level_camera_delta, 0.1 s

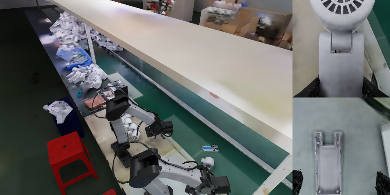R 261 864 344, 17 95 25, 87 -3 -49, 82. L 40 864 745, -9 75 66, 95 -13 28, 41. Camera 931, 0 61 79, 100 0 0

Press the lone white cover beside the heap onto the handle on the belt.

R486493507505497503499 L492516497496498503459
